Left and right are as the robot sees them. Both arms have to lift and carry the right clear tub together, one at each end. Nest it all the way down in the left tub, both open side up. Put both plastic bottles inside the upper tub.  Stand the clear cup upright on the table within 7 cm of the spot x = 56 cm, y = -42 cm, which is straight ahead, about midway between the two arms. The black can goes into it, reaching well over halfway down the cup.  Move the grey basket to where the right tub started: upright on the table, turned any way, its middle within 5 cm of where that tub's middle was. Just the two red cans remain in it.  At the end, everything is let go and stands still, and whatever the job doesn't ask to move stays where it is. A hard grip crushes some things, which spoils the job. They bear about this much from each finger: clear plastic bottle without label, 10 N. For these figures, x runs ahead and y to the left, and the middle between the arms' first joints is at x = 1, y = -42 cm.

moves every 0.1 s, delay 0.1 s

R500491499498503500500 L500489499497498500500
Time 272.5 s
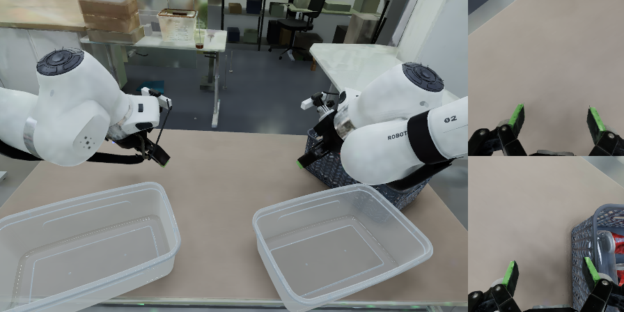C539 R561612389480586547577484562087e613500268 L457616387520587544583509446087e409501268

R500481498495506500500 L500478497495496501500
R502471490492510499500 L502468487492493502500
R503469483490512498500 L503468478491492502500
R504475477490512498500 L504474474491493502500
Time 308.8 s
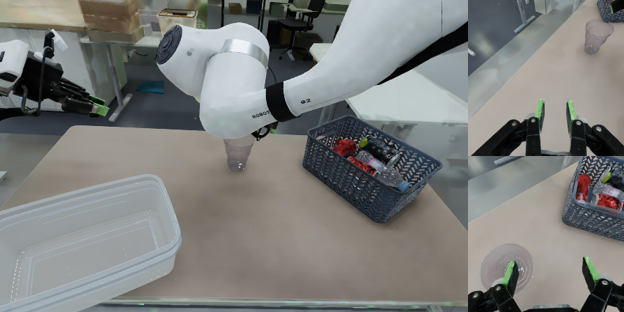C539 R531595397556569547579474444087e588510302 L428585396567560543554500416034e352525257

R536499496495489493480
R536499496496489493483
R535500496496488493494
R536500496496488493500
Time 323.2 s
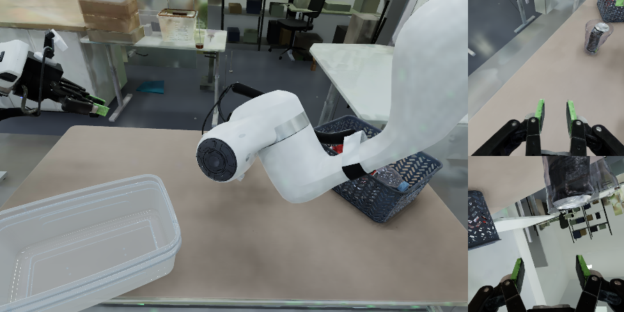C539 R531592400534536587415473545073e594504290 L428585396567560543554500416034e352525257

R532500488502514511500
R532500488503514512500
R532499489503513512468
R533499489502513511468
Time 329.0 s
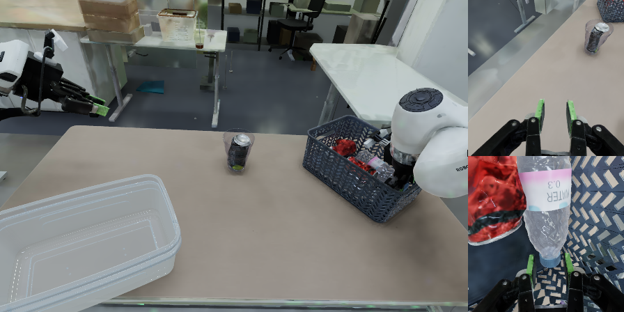C539 R636630386544587524574450546041e615500280 L428585396567560543554500416034e352525257

R503505502
R502503502
R501501502
R500501501500500500460
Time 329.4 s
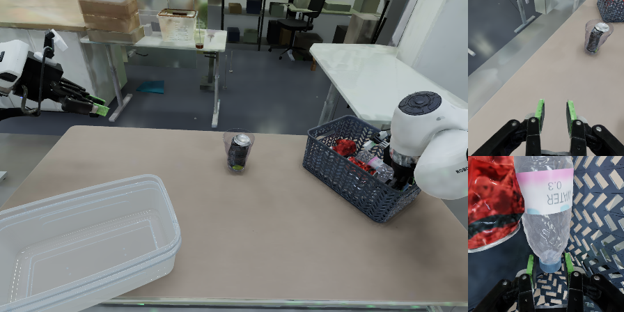C539 R637632386544587524574450546041e616501282 L428585396567560543554500416034e352525257

R500501500500500500460
R500500501500500500463
R500500501500500500469
R500500501500500500469
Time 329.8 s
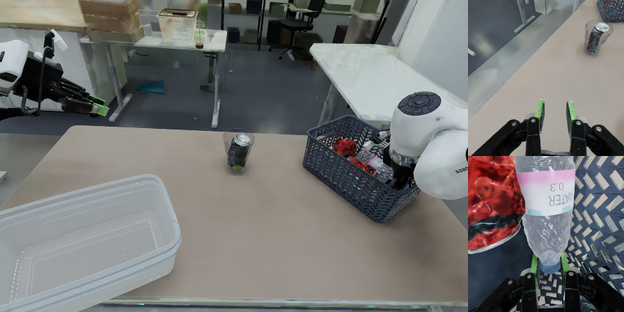C539 R637632386544587524574450546031e616500281 L428585396567560543554500416034e352525257

R500501500500500500469
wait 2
R498490498
R496480496
R494466494
R494461492
R496457494
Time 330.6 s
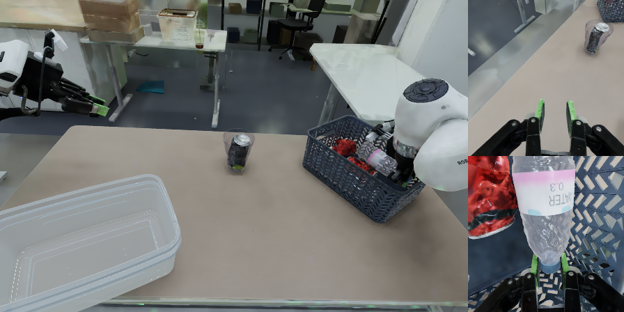C539 R635620385544586524574450545031e616500272 L428585396567560543554500416034e352525257

R497455496
R497453497
R496453496
R486462493499497500490
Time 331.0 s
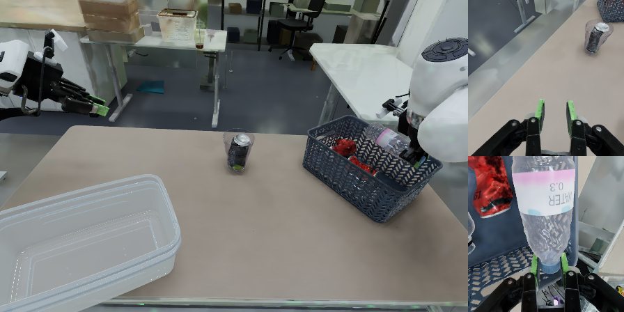C539 R634601385544586524574449545031e617501259 L428585396567560543554500416034e352525257

R477470491499495501490
R469486489498494501490
R469493489498493500490
R466500490498492500490
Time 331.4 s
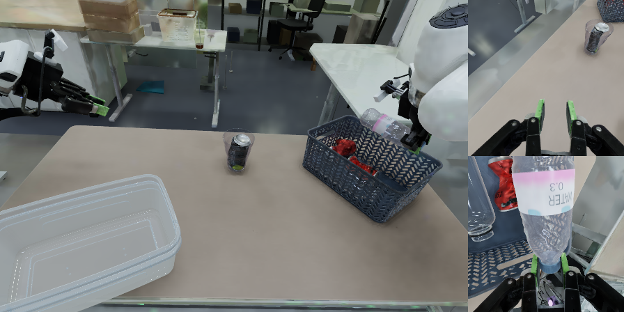C539 R623592382542587527569450553031e618502252 L428585396567560543554500416034e352525257

R466501489498492501490
R467500488498493501490
R467500489498493500490
R466501488498493500490
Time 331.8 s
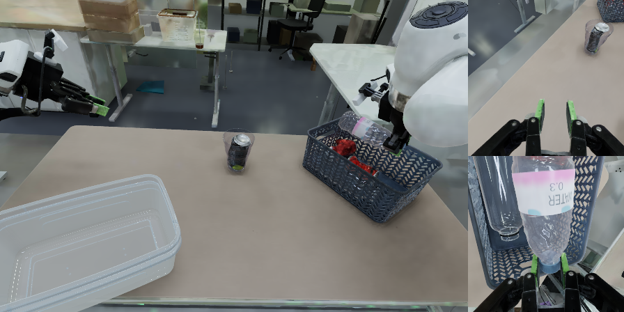C539 R608593379538587530562452561031e619503250 L428585396567560543554500416034e352525257

R467500489498493501490
R467500489498492501490
R467500489498492500490
R467500489499493500490
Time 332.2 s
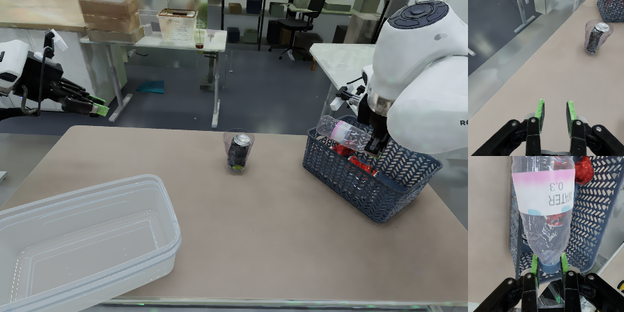C539 R594593376534588533555453569031e620503250 L428585396567560543554500416034e352525257

R467500489498493501490
R467500490498493501490
R467501490498493500490
R466500490498493500490
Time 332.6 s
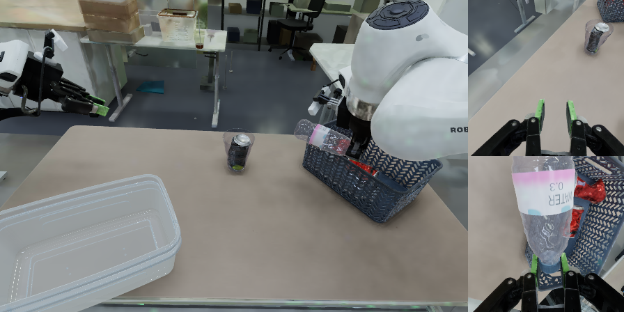C539 R580593372530589535547455575031e620503251 L428585396567560543554500416034e352525257

R466500490498493500490
R467500490498493500490
R467501490498492500490
R467501490498492500490
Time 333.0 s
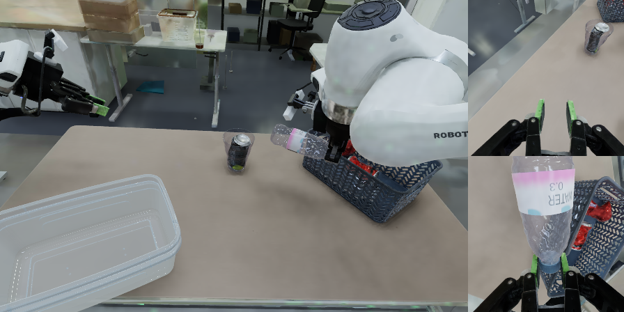C539 R565594369526590536538456581031e618502254 L428585396567560543554500416034e352525257

R467500491498493501490
R466500490498493501490
R466500490498492500490
R467500490498492500490
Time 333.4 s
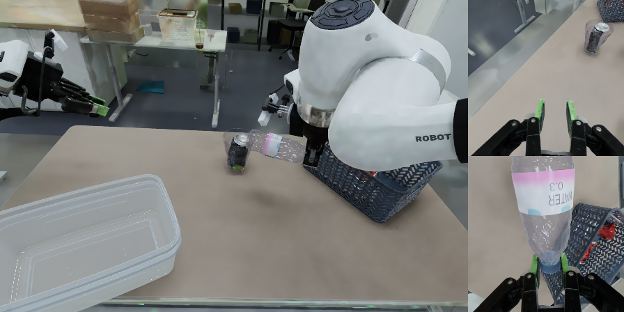C539 R549594365520591537527458587031e616501258 L428585396567560543554500416034e352525257

R467501490498493500490
R467500491498493500490
R466500490498493500490
R466500490498493501490
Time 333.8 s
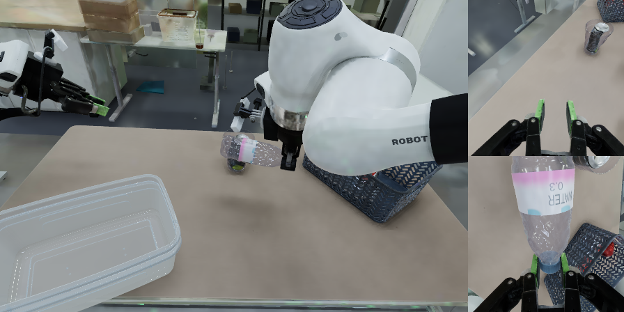C539 R535594362516591538518460590031e612500263 L428585396567560543554500416034e352525257

R467500490498492500490
R467501490498492500490
R467501491498493500490
R466500491498493500490
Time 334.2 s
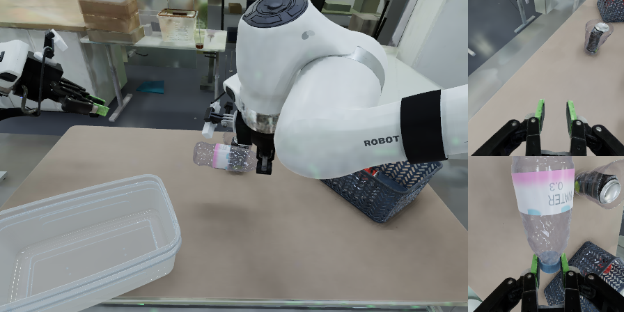C539 R522594359512592537509462592031e608500268 L428585396567560543554500416034e352525257

R466499490499492500490
R467500490499492500490
R468500491499493500490
R467500492498493500490
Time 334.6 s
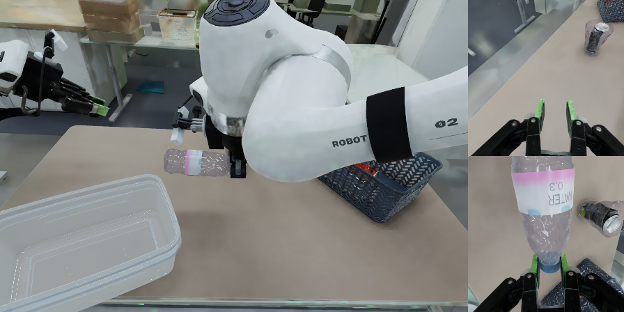C539 R508595356507593537499463593031e603501273 L428585396567560543554500416034e352525257

R466500491498492500490
R467499490499492500490
R468499491499493500490
R468500491499493499490
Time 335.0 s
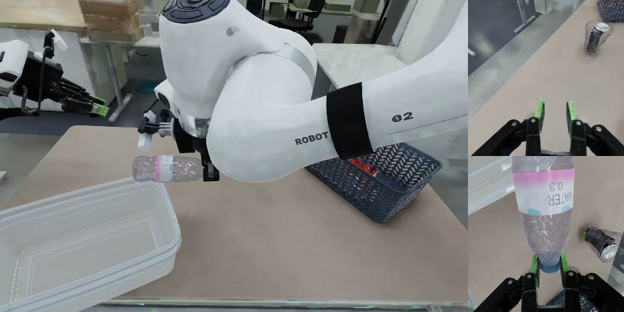C539 R494595352502593536488465593031e597502280 L428585396567560543554500416034e352525257

R467500492498492499490
R466499491499492500490
R467499491499493500490
R468500490499493499490
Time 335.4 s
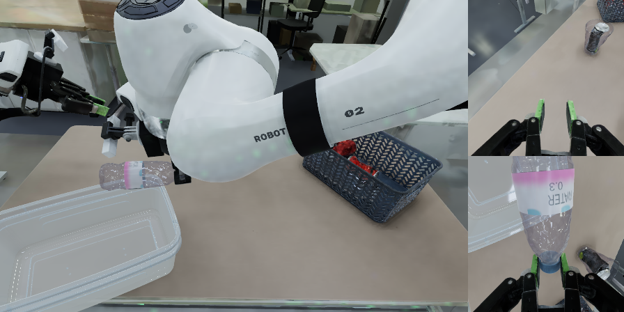C539 R479595350497594534478466591031e590505286 L428585396567560543554500416034e352525257

R467500490498492499490
R481498495499496500490
R485498495499497500490
R483498494500495499490
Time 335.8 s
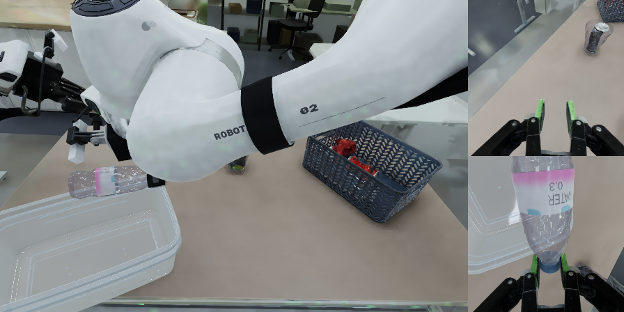C539 R470595347495595532471468590030e584508291 L428585396567560543554500416034e352525257

R478499492499495499490
R488501497
R492499498500498500490
R492498496500497500490
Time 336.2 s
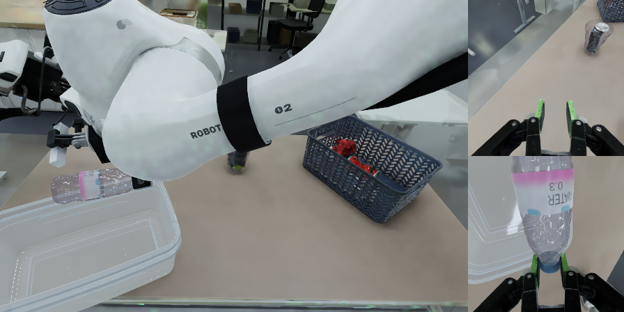C539 R463596346494595531467469589030e580511293 L428585396567560543554500416034e352525257

R489499495500497500490
R491500497
R493499497500498499490
R494498496
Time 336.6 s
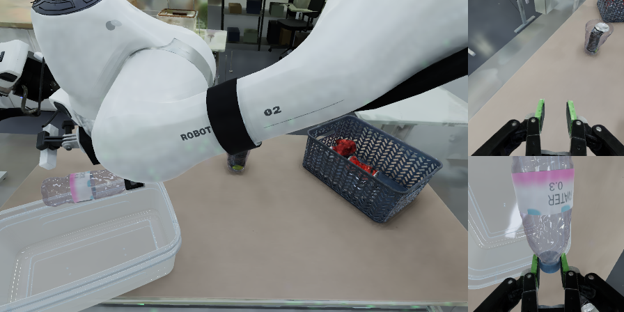C539 R459596345492595531464468588030e578512294 L428585396567560543554500416034e352525257

R494498497499498500490
R493499497
R496500497
R498500497
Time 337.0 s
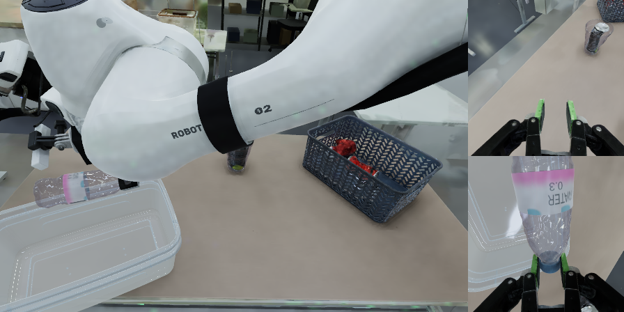C539 R457596344491595530463469587030e577513295 L428585396567560543554500416034e352525257

R501499498
R501498498
R501498498
R501499498
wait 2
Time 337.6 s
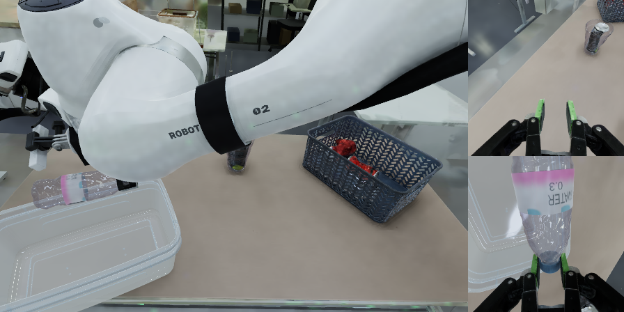C539 R457595344492595530462469587030e577513295 L428585396567560543554500416034e352525257

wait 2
R500511500
R500523500
R499532501
R498533502
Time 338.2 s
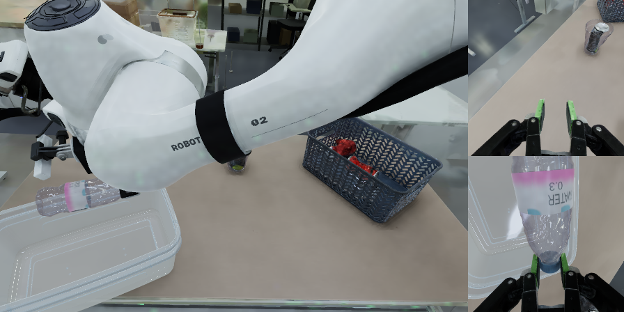C539 R457603344492595529462470588030e576514296 L428585396567560543554500416034e352525257

R498531501
R498530501
R498518502
R499515502
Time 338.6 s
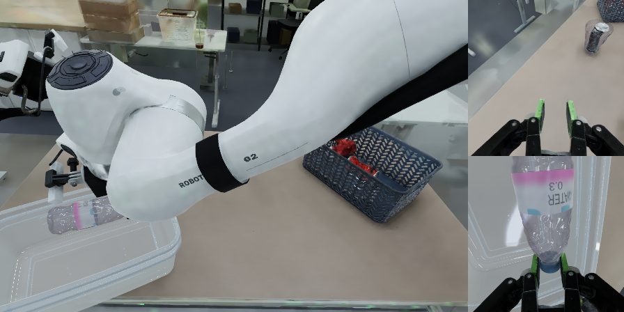C539 R457615344492595529462470588030e573516298 L428585396567560543554500416034e352525257

R499515501
R499520500
R498514501
R499508501
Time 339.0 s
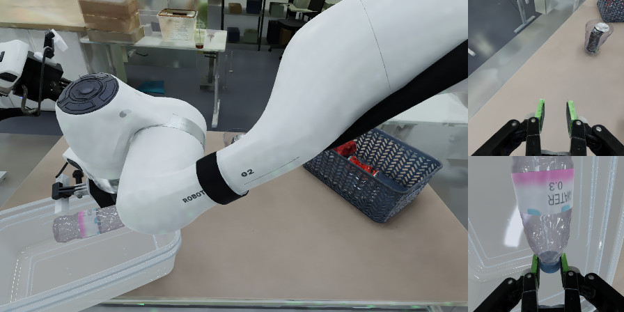C539 R457621344492595529462470588030e572518300 L428585396567560543554500416034e352525257

R499508500
R499510501
R498510502
R498507502
